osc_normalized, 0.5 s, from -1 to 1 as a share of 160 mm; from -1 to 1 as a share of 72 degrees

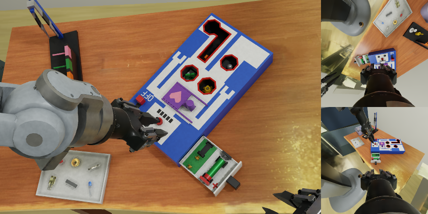R 279 -223 113, 36 46 -81, 78 -63 -1, 25. L 407 -27 97, 26 -32 -91, 78 63 0, 28. Camera 152 -199 850, 36 21 -91, 8 -98 -19

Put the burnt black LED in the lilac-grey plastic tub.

[0.000, 0.000, 0.000, 0.000, 0.000, 0.000, 0.48, 0.076, 0.080, 0.005, 0.014, 0.016, -0.023, 0.45]
